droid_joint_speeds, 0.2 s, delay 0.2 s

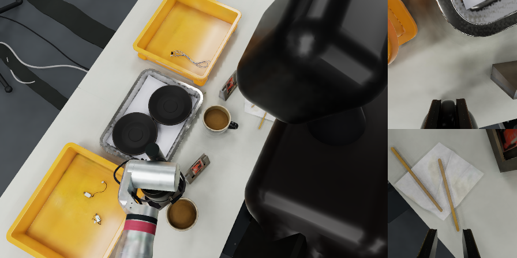R joints -40 -101 91 -133 -19 28 -57, 94 -344 82, 4 12 -99, 81 -58 -3, 31. L joints -58 53 -64 -108 58 84 47, 247 169 64, -13 6 -99, -44 -90 1, 18. Camera 143 203 959, 14 -28 -95, -89 -45 0

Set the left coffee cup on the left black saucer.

[-0.29, 0.65, -0.34, -0.17, -0.56, 1.05, 0.93, 0.35, -0.18, -0.08, 0.26, 0.17, 0.27, 0.20, -0.51, 1.00]
